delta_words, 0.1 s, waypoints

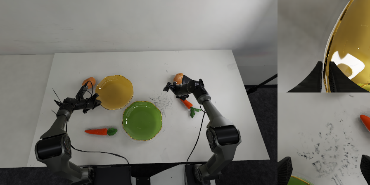R 205 842 371, -31 91 25, 86 39 -32, 92. L -249 878 318, 44 82 36, 60 -57 56, 7. Camera 941, 0 91 40, 100 0 0

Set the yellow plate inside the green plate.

R right 75 up 18 away 95 tipaway 4 cw 16 tipright 11 open 1 L left 1 up 23 away 3 tipaway 1 close 7
